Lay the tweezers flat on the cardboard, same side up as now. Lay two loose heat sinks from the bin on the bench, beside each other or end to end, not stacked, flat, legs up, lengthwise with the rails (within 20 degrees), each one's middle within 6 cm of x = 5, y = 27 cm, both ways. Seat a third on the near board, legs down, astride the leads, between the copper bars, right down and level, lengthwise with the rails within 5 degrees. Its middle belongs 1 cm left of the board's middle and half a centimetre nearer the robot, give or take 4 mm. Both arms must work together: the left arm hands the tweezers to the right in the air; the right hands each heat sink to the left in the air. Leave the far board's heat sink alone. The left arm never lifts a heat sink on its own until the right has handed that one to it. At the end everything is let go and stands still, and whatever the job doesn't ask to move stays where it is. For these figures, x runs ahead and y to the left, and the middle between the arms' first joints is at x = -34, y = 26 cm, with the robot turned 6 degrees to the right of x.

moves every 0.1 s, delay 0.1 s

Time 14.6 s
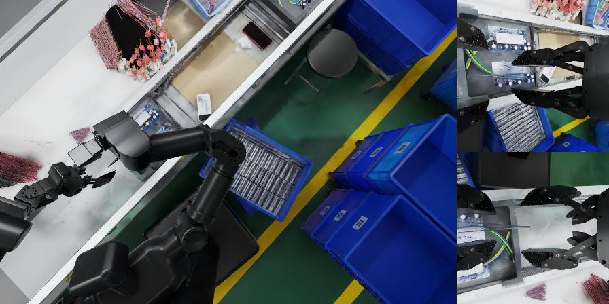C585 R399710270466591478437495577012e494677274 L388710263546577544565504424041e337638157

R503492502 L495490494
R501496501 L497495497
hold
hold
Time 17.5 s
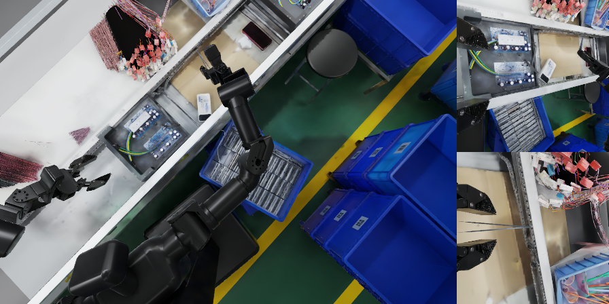C585 R472761378461571559584502554012e516707263 L387707261546577544565504424041e337637155

R513553505495512498490e487518507
R510546503495510497490e487515506
R507538501496509498490e487512506
R505530501497507498490e489509505
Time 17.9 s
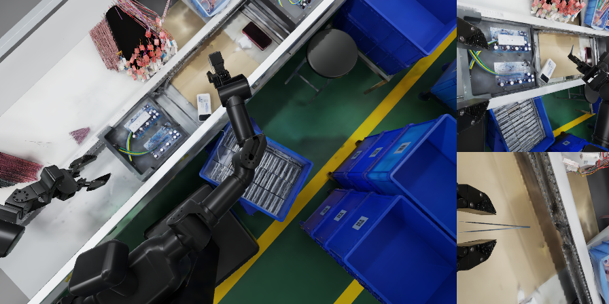C585 R478782380474576559592502538012e511714265 L387707261546577544565504424041e337637155

R504524500497505497490e490507505
R501517500498504498490e492505504
R500509500e496503502
R500504500e499501501
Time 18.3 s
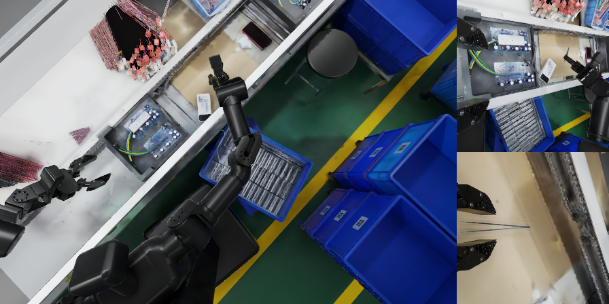C585 R480791380481579558595500531012e507717267 L387707261546577544565504424041e337637155

hold
hold
hold
hold
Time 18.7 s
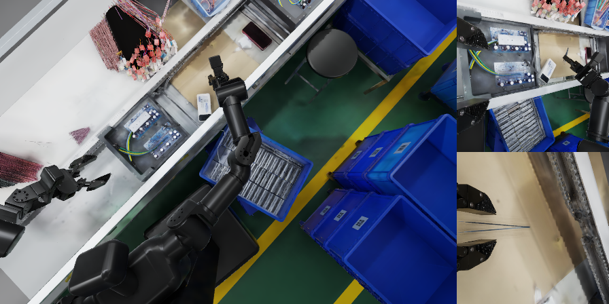C585 R480791380481579558595500531012e507718267 L387707261546577544565504424041e337637155

R500505501
R500511501
R499515499
R499511498
R500507498
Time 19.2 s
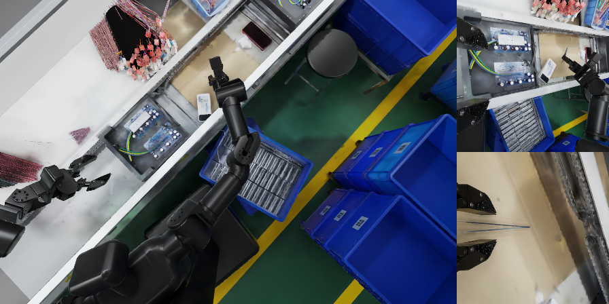C585 R480794381481579559595500531012e506719267 L387707261546577544565504424041e337637155

R500506499
R500507499
R499507499
R499504499500500500514
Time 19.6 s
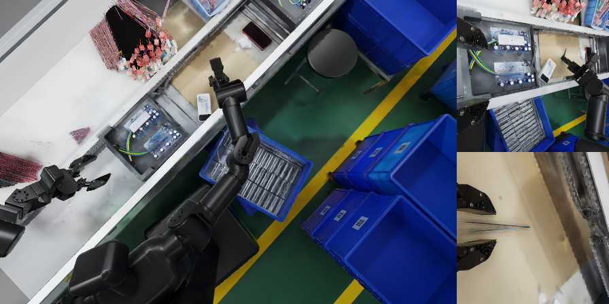C585 R480797381481579559595500531012e506720267 L387707261546577544565504424041e337637155

R499502499500500500513
R499501499500500500510
hold
hold
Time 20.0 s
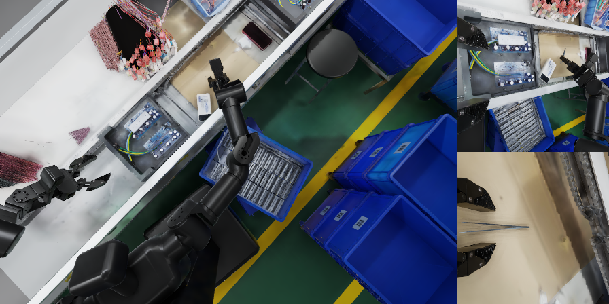C585 R480797381481579559595500531022e506720267 L387707261546577544565504424041e337637155

hold
hold
R500495500500500500514
R500488500500500500514
R501484500500500500510
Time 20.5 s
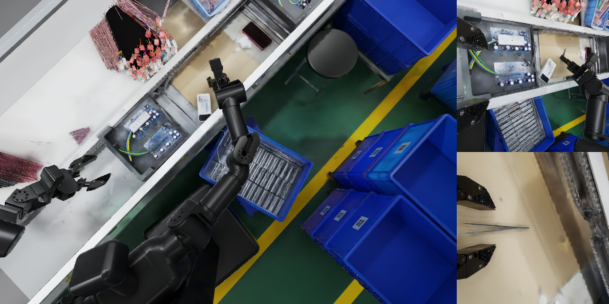C585 R479796380481579559595500531029e506720267 L387707261546577544565504424041e337637155

R500484500
R500485500
R500485501
R500488501
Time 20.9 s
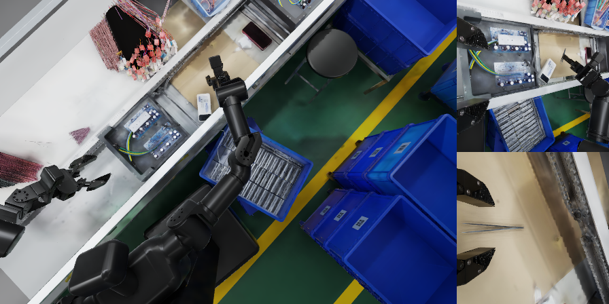C585 R480791380481579559595500531036e508717267 L387707261546577544565504424041e337637155

R500494501
hold
hold
hold
